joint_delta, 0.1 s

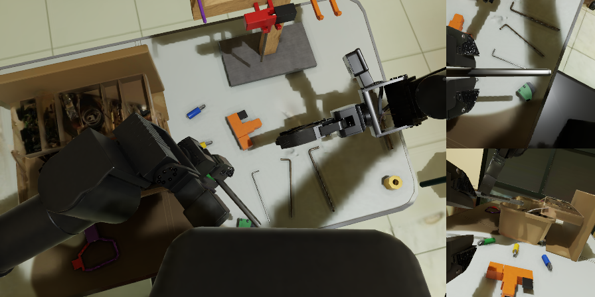R joints 72 -121 -22 -105 -119 8 51, 305 -136 95, -1 95 -30, 31 -28 -91, 37. L joints -43 46 -64 -137 -22 15 -86, 250 13 113, -13 -35 -93, -45 85 -26, 14. Camera 156 24 780, 23 -5 -97, -23 -97 0

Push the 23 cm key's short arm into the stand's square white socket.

R517478494518487512516499 L491478483514481481501486
